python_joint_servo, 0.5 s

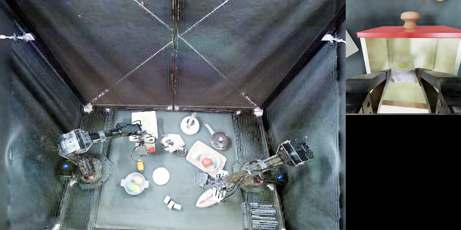R joints 22 -17 37 0 70 40, -97 -238 134, 0 0 -100, -95 31 0, 53. L joints 31 3 29 0 51 113, 185 160 73, 7 -10 -99, -11 99 -11, 36. Camera -233 6 1242, 45 0 -89, 2 -100 1
right.servo_j([0.378, -0.305, 0.638, -0.005, 1.219, 0.704])
right.gripper.move(0.053)
left.servo_j([0.543, 0.055, 0.498, 0.004, 0.894, 1.972])
left.gripper.move(0.036)

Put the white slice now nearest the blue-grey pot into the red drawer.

right.gripper.move(0.052)
left.servo_j([0.547, 0.046, 0.499, 0.000, 0.900, 1.979])
left.gripper.move(0.051)
